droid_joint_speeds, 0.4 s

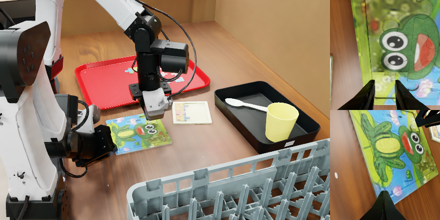R joints 74 87 11 32 31 -21, 154 -2 18, 64 46 -62, 77 -30 57, 0. L joints -28 105 63 -47 0 60, 275 92 30, 2 -2 -100, -100 -1 -2, 23. Camera 101 -631 570, 23 78 -58, 96 -28 0

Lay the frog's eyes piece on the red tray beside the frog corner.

[-0.02, -0.01, 0.00, -0.02, -0.03, 0.00, 1.00, 0.00, 0.00, -0.01, 0.01, 0.00, 0.00, 0.75]
